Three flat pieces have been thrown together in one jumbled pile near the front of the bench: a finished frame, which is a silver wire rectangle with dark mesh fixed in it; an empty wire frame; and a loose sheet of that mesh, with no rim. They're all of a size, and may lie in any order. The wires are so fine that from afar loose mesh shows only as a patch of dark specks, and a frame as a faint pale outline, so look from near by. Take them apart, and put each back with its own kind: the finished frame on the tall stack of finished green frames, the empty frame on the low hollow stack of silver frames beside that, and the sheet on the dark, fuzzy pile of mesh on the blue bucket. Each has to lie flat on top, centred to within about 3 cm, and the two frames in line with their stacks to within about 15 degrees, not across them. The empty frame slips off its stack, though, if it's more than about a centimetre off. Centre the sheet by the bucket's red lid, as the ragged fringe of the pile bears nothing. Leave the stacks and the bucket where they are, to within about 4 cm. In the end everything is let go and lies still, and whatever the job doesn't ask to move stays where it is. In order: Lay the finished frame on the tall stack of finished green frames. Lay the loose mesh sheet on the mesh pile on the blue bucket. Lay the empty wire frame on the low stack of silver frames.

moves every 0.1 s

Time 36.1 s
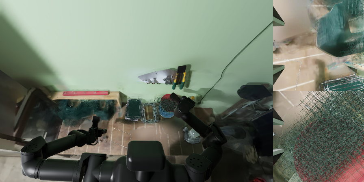C560 R585778354497600504571500571044e611722284 L423793324506591542599500485070e374682260

R501483501
R501476501
R502483501
R502493501
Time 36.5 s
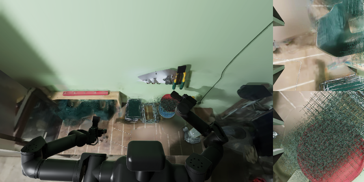C560 R586772354496600504570500571044e612720284 L423793324506591542599500485070e374682260

hold
hold
hold
R492500488500493500474
R484502475500487500474
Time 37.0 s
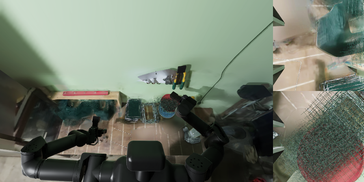C560 R583771351496600504566500575030e613720283 L423793324506591542599500485070e374682260

R486504477500488500482
R483507481500488499495e507496495
R476509481500486499500e504495499
R476507482499487499500
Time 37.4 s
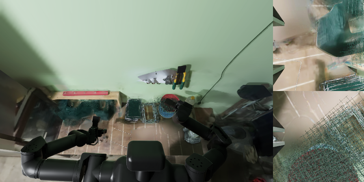C560 R575774343496600503551499586018e615720280 L423793324506591542599500485070e374682260

R475510483499487500500
R472511484500485500500
R473511484500487500500
R474512485500487500500e496500504
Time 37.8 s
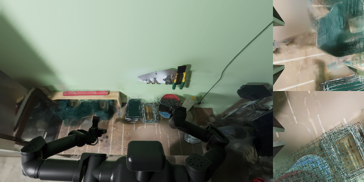C560 R565778337496600502535499594018e614722280 L423793324506591542599500485070e374682260

R471514485500485500500e495500506
R474510487500486500500
R473511486500486500500
R470512486500485499500
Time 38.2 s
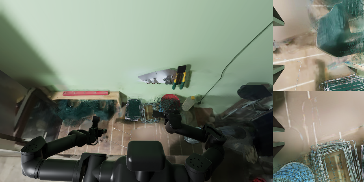C560 R554783332497600501516499599018e612723282 L423793324506591542599500485070e374682260

R472511487499487500500
R473512488500487500500
R471513487501486500500
R472513486500487500500
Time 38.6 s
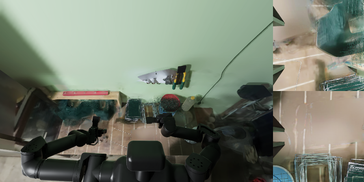C560 R543788327497600501497499600018e608726284 L423793324506591542599500485070e374682260

R473512487500486500500
R471513488500485499500
R474512489500487499500
R473513490500487500500
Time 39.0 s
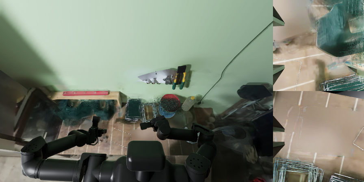C560 R532793323498600500478499598018e602728287 L423793324506591542599500485070e374682260

R471515489500485500500
R474513489500487500500
R474513489500487499500
R471514489501486499500
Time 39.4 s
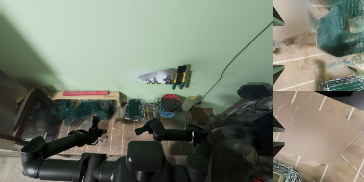C560 R521798319498600500459500591018e596731290 L423793324506591542599500485070e374682260

R473513490501487500500
R474514490500487500500
R471515489500486500500
R473513489500487500500
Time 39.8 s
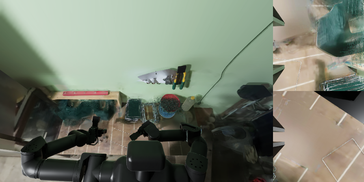C560 R510804315498600500443499582018e588733292 L423793324506591542599500485070e374682260

R474514490500487500500
R472516490500486500500
R475515489500487499500
R475515490501487499500
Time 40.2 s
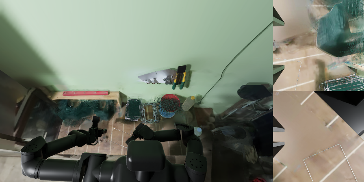C560 R500810311499600500428500570018e579735294 L423793324506591542599500485070e374682260

R471517490501485500500
R474515491500487500500
R476515491500488500500
R476516492500488500500
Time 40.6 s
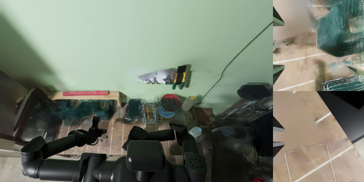C560 R490816308499600500417499555018e571736296 L423793324506591542599500485070e374682260

R478515491500488499500
R486510495500493500500
R489509496500494500500
R490511497500494500500
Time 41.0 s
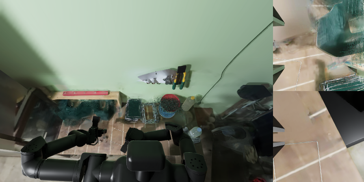C560 R484821306500600500411500545018e564737296 L423793324506591542599500485070e374682260

R490510496500494500500e490507493
R493508496500496500500e494508492
R493507495499497500500
R493505497500497500500
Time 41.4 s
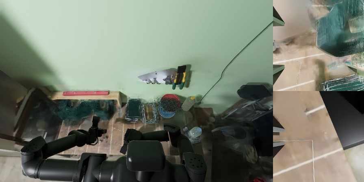C560 R481824305500600500408500540018e561739294 L423793324506591542599500485070e374682260

R494505498500497500500
R495505497500497500500
R495505497500497501500e496506493
R496504497e498507492
